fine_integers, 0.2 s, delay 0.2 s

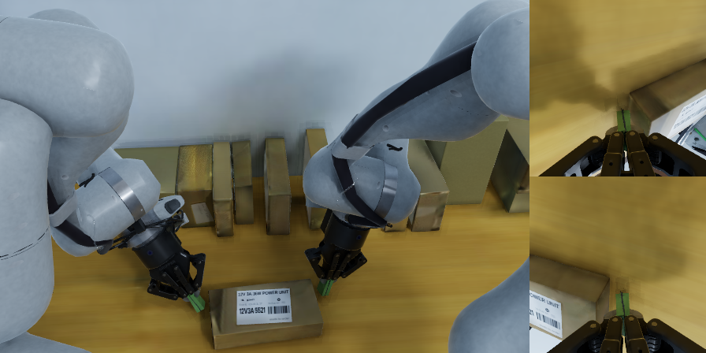R 363 -102 26, -20 29 -94, 20 -92 -32, 0. L 340 141 24, -32 -50 -80, 12 -86 49, 0. Camera -330 53 892, 77 -4 -64, -6 -100 0
36274,-10178,2597,-27989,-3362,2359,21,34031,14112,2375,25693,458,-4692,27

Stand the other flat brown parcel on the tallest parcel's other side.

36100,-9319,2508,-27961,-3379,2381,0,34097,13338,2369,25678,461,-4694,2
